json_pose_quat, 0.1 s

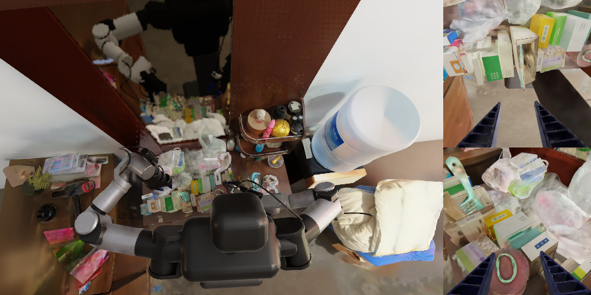R 248 3 96, 41 78 -47, 88 -47 0, 56. L 250 296 195, -16 -17 -97, 16 -98 14, 44. Camera 73 16 1331, 32 -1 -95, -6 -100 -1
{"right": {"position": [0.248, 0.003, 0.096], "rotation": [0.266, -0.733, -0.443, -0.442], "gripper": 0.056}, "left": {"position": [0.250, 0.296, 0.195], "rotation": [0.079, 0.990, 0.074, -0.086], "gripper": 0.044}}

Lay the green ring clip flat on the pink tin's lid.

{"done": true}
